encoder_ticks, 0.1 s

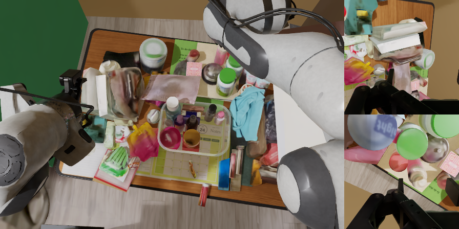R joints 10 24 2 -98 -2 124 -18, 654 -169 201, 3 1 -100, -49 87 0, 62. L joints -25 -55 9 -165 26 141 59, 389 214 355, 57 -2 -82, 82 -6 57, 87. Camera 148 -10 1034, 29 1 -96, 4 -100 0
2161,2318,2068,930,2031,3461,1843,62,1766,1427,2147,167,2341,3657,2717,87

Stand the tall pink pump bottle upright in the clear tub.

2165,2353,2070,978,2026,3434,1836,62,1758,1382,2169,163,2335,3632,2738,88
